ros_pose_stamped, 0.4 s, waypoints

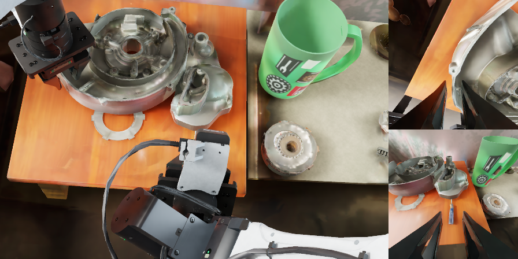R 225 -76 50, 86 -12 -50, -13 -99 2, 38. L 362 122 41, -7 -5 -100, 55 -84 0, 28. Camera -5 3 697, 39 -11 -91, -4 -99 10
right_pose: {position: {x: 0.2248, y: -0.0764, z: 0.0498}, orientation: {x: 0.863, y: -0.052, z: 0.500, w: 0.039}}
right_gripper: {position: 0.0379}
left_pose: {position: {x: 0.3617, y: 0.1220, z: 0.0406}, orientation: {x: 0.957, y: 0.286, z: -0.042, w: 0.013}}
left_gripper: {position: 0.0275}

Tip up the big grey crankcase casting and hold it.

right_pose: {position: {x: 0.2248, y: -0.0764, z: 0.0497}, orientation: {x: 0.863, y: -0.052, z: 0.500, w: 0.039}}
right_gripper: {position: 0.0374}
left_pose: {position: {x: 0.3609, y: 0.1221, z: 0.0407}, orientation: {x: 0.957, y: 0.286, z: -0.046, w: 0.011}}
left_gripper: {position: 0.0000}
